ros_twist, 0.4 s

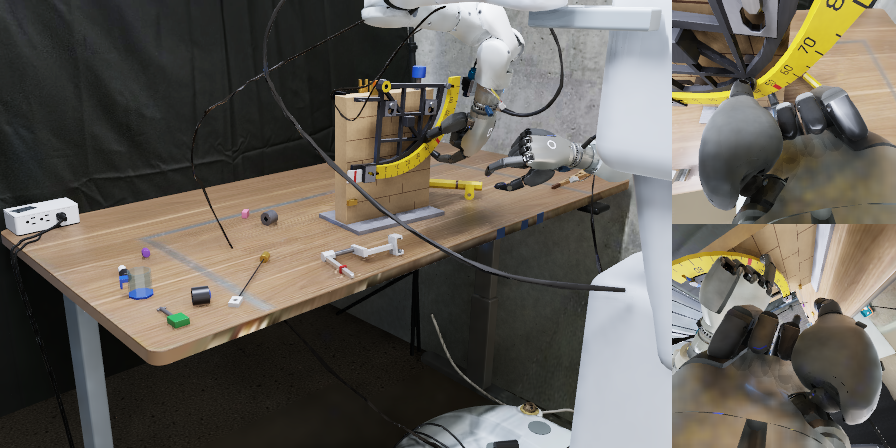R 287 -79 119, 86 29 -41, -15 -64 -76, 31, tips -81 -143 223, -79 -183 224, -38 -138 130, -17 -140 127, 0 -149 119. L 450 -59 169, 97 12 -22, -10 -62 -78, 26, tips -54 153 218, -56 190 220, -22 149 125, -2 151 121, 15 158 110. Camera -520 1135 496, 69 -64 -32, -68 -73 0

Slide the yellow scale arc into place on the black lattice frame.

right_twist: {linear: {x: 0.000, y: 0.000, z: 0.000}, angular: {x: 0.00, y: 0.00, z: 0.00}}
right_gripper: {position: 0.030}
right_thumb: {thumb_x: 0.000, thumb_y: 0.000, thumb_z: 0.000}
right_index: {index_x: 0.000, index_y: 0.000, index_z: 0.000}
right_middle: {middle_x: 0.000, middle_y: 0.000, middle_z: 0.000}
right_ring: {ring_x: 0.000, ring_y: 0.000, ring_z: 0.000}
right_little: {little_x: 0.000, little_y: 0.000, little_z: 0.000}
left_twist: {linear: {x: 0.002, y: 0.013, z: 0.002}, angular: {x: 0.00, y: 0.00, z: 0.00}}
left_gripper: {position: 0.000}
left_thumb: {thumb_x: 0.000, thumb_y: 0.000, thumb_z: 0.000}
left_index: {index_x: 0.000, index_y: 0.000, index_z: 0.000}
left_middle: {middle_x: 0.000, middle_y: 0.000, middle_z: 0.000}
left_ring: {ring_x: 0.000, ring_y: 0.000, ring_z: 0.000}
left_little: {little_x: 0.000, little_y: 0.000, little_z: 0.000}
